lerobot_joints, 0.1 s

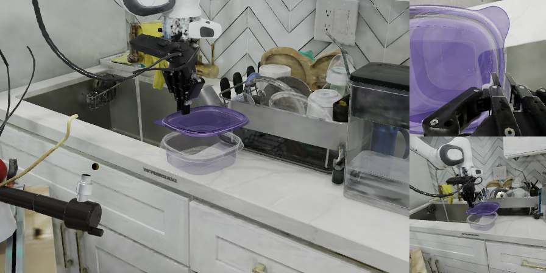R joints 10 -14 -9 -137 -3 124 -20, 466 4 111, 1 -1 -100, -39 92 -1, 13. Camera 164 -1197 557, 26 88 -39, 96 -28 0
{"j1.pos": 10.0, "j2.pos": -13.8, "j3.pos": -9.1, "j4.pos": -136.5, "j5.pos": -2.8, "j6.pos": 124.0, "j7.pos": -20.5, "grip.pos": 14}

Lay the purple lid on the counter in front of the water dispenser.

{"j1.pos": 8.5, "j2.pos": -9.9, "j3.pos": -12.8, "j4.pos": -132.5, "j5.pos": -1.9, "j6.pos": 123.6, "j7.pos": -29.7, "grip.pos": 0}
